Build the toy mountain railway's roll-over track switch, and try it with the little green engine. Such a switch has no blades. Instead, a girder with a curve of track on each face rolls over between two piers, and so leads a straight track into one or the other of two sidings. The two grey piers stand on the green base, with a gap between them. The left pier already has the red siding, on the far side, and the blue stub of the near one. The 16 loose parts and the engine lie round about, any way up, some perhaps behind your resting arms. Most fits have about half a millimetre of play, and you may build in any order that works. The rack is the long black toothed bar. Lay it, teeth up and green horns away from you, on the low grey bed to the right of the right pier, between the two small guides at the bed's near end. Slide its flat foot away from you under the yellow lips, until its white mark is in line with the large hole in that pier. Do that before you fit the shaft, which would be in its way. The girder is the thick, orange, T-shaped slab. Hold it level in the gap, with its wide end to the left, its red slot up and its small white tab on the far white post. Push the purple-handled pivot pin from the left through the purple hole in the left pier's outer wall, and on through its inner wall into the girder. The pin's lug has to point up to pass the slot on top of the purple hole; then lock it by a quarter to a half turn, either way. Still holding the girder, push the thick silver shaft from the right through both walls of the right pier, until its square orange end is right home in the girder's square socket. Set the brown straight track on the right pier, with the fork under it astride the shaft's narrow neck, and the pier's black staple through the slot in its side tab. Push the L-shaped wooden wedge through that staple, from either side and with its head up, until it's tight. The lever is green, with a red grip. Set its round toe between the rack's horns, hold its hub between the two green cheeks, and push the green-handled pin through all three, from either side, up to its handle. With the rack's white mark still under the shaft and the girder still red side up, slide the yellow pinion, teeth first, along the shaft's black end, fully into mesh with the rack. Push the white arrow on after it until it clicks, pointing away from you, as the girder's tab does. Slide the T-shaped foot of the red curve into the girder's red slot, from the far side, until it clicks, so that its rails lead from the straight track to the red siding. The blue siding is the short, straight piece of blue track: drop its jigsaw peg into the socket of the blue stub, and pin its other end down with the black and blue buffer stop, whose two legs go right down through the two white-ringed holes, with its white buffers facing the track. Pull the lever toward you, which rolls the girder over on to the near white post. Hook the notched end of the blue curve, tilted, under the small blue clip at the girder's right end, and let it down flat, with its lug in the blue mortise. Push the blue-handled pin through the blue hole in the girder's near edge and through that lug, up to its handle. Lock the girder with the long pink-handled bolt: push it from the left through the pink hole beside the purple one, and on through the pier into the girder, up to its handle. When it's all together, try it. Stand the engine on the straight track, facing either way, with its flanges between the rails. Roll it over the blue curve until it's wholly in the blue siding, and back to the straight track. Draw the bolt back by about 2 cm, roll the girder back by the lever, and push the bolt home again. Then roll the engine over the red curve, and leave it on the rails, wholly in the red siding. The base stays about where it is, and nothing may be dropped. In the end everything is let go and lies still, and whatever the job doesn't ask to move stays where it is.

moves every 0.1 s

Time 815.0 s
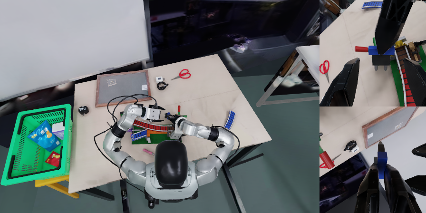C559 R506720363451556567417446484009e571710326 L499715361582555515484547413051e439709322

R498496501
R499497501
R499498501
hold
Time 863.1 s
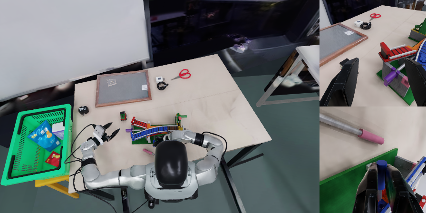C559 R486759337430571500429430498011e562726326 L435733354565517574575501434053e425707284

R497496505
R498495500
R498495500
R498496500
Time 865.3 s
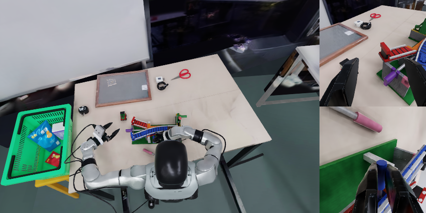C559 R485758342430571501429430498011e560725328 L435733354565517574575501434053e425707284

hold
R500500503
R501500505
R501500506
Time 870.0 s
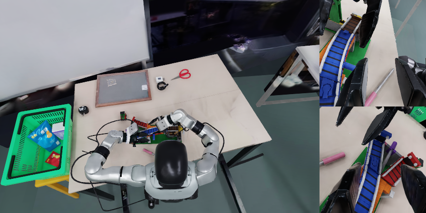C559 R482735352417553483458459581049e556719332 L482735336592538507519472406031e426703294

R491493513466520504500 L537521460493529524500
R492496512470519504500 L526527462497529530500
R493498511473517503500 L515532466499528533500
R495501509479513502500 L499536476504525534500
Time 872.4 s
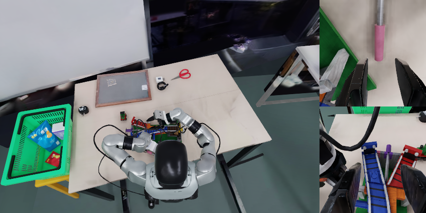C559 R477733356410540485484499599049e552721332 L473763332496600500458498409031e439706322

hold
hold
hold
hold
L500508500
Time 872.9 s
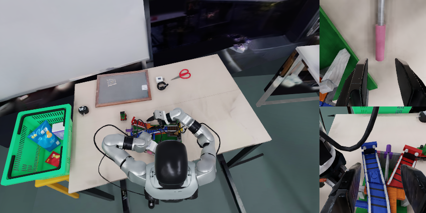C559 R477733356410540485484499599049e552721332 L473763332496600501457499410031e439706322

L500514500
L499516501
L499514501
L500512501
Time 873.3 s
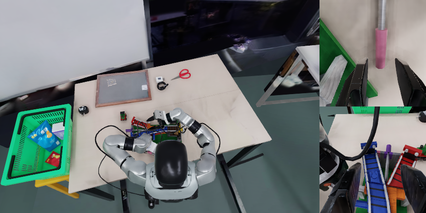C559 R477733356410540485484499599049e552721332 L473768332496600501457499410031e439708322

L500511500
L499509500
L499509500
L499509500
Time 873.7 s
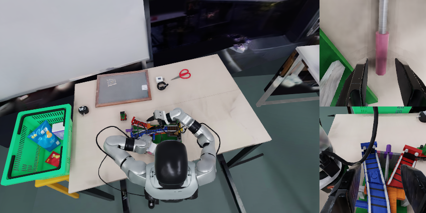C559 R477733356410540485484499599049e552721332 L473771332496600501457499410031e440710323

L500508500
L500506500
L500504500
L499502499
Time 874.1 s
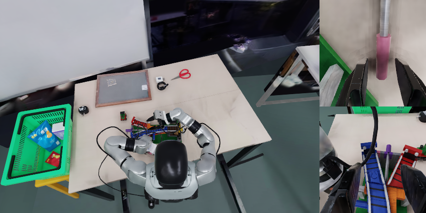C559 R477733356410540485484499599049e552721332 L473773333496600501457499410031e440711323

hold
hold
L500501499500500499469
L500501499500500499469
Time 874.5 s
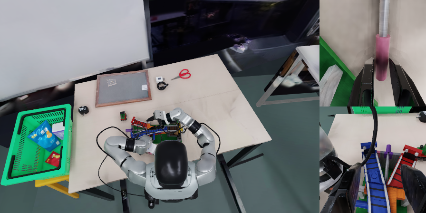C559 R477733356410540486484499599049e552721332 L473773332496600501457499410017e440712322

L500500500500500499484
L500500500500500500488
L500500500500500500488
L500500500500500500488
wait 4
L500489500
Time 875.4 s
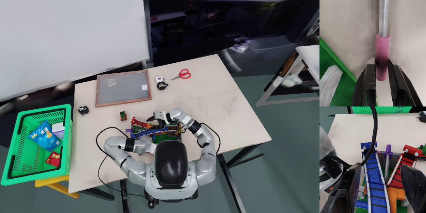C559 R477733356410540486484499599049e552721332 L473773332496600501457499410013e439711321

L501479500
L489470501505500495490
L477469500509499490490
L463472501516500484490
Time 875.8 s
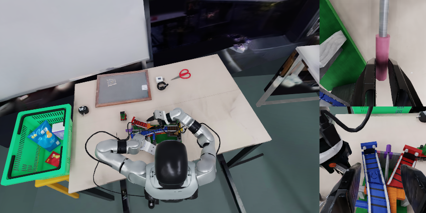C559 R477733356410540486484499599049e552721332 L465763334501599511461511408013e432702310

L463475502522503478490
L467479504522503479490
L478483505520504479490
L482489505516501483490
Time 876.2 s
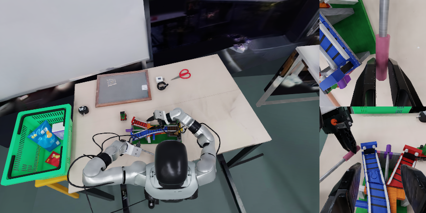C559 R477733356410540486484499599049e552721332 L452757335523590536467542416013e429689284

L479492503514499487490
L478493503513497490490
L475493502513496491490
L469491503517493490490
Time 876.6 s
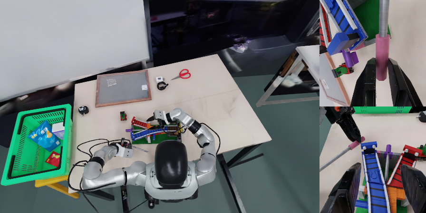C559 R477733356410540486484499599049e552721332 L445754337533578553475561425013e431688281

L463490504520492489490
L454489506525489489490
L447489507529486489490
L444492508532484492490
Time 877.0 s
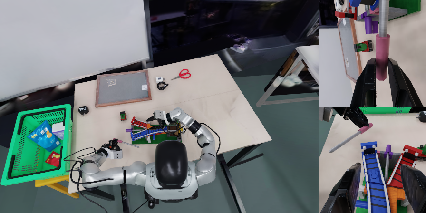C559 R477733356410540486484499599049e552721332 L431751342535551579494585448013e429692285

L442494509533482495490
L443500512533479501490
L443505515532476506490
L453510518528475509490
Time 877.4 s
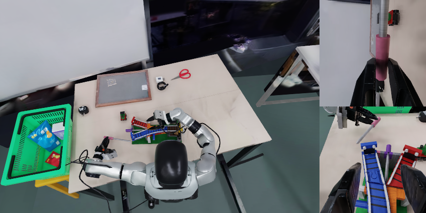C559 R477733356410540486484499599049e552721332 L418755347519517597505598482014e426704296

L464513517523477511490
L481507511515483509490
L493501506508488507490
L496497501504493505490e499499495
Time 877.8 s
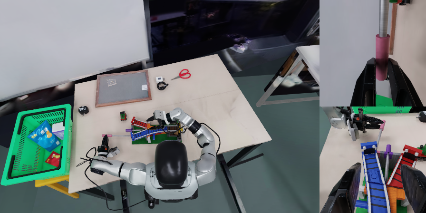C559 R477733356410540486484499599049e552721332 L415759352502502600500600498014e428714301

L495499499501496503490e498499494
L492497498500498503490
L494496500
L493498498
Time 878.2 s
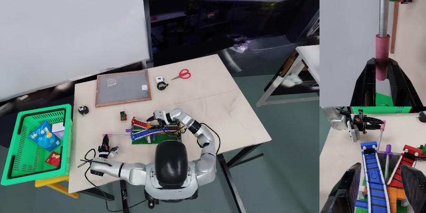C559 R477733356410540486484499599049e552721332 L415759352500501600500600499014e427714300

L493499497
L494499497
L496500498
L498501498
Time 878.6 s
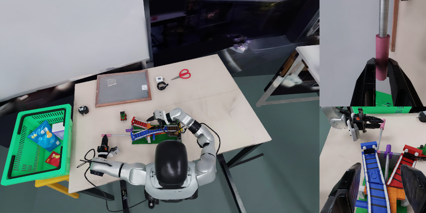C559 R477733356410540486484499599049e552721332 L414758352500501600498600499014e427714299

hold
hold
hold
hold
Le497502486
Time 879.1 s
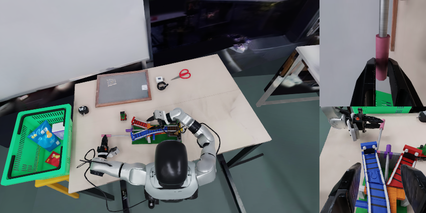C559 R477733356410540486484499599049e552721332 L413759351499502600498600498014e427714298

Le496506472
L503493507503501501490e497509465
L504484515507502501490e500513466
L502484515506502502490e503518466
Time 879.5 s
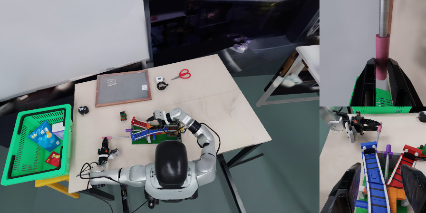C559 R477733356410540486484499599049e552721332 L414762349497503600501600497014e426718288

L499487509503502504490e507521466
L495492503500501505490
L492499495497499505490
L492505491495498504490
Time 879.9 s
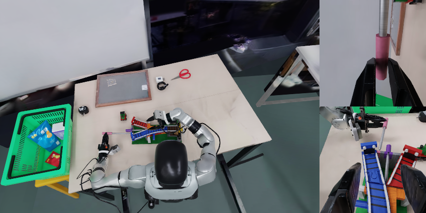C559 R477733356410540486484499599049e552721332 L415757354501497600499600503014e428722283

L493508490495497502490
L494504493497498501490
L494498496
L494493500502498501490
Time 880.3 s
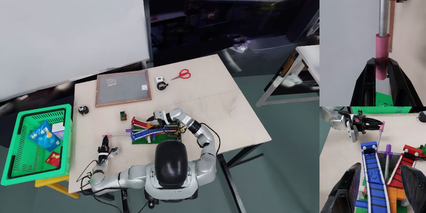C559 R477733356410540486484499599049e552721332 L414760352500503600498600497014e428723280

L494493501503498501490
L495495501
L497497500
L499498500
